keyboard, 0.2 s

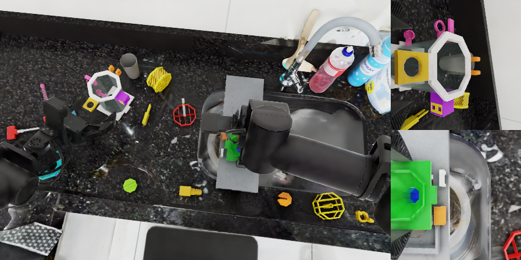R 138 861 223, 0 100 0, 12 0 99, 95. L -279 819 350, 42 50 76, 87 1 -49, 102. Camera 884, 0 95 31, 100 0 0

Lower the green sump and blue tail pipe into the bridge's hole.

R> a2 f1 w1 x15
